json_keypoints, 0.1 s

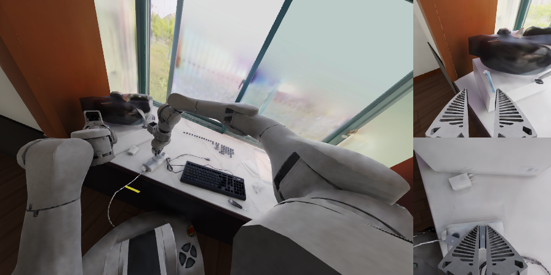R 565 -96 53, 20 7 -98, 54 -84 5, 13. L 602 147 191, 81 16 -57, 20 -98 0, 69. Base. Head -29 44. Camera 51 -3 653, 63 -51 -59, -40 -86 31
{"right": {"points": [541.2, -104.9, 170.2, 556.1, -82.2, 52.1, 574.2, -110.2, 53.7]}, "left": {"points": [505.2, 127.5, 259.3, 610.7, 103.7, 191.0, 593.0, 190.6, 191.0]}, "base": [0.0, 0.0, 0.000], "head": [-0.513, 0.766]}

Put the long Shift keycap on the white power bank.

{"right": {"points": [541.6, -105.4, 169.7, 553.1, -76.7, 51.4, 578.5, -116.1, 53.7]}, "left": {"points": [505.2, 127.5, 259.5, 610.9, 103.1, 191.2, 593.0, 191.4, 191.2]}, "head": [-0.513, 0.764]}
